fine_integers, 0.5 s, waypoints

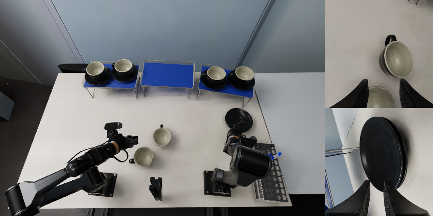R 267 -416 93, 72 -44 -54, -44 31 -84, 17. L 173 125 183, 52 -51 -69, -15 -84 51, 33. Camera -129 -18 986, 50 0 -86, 0 -100 0
26667,-41609,9279,-11413,21088,-11310,1701,17274,12489,18283,24633,65,7531,3331

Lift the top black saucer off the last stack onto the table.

25428,-41285,5864,-11991,21947,-10754,1675,14837,13215,15559,26529,-3435,7214,3396
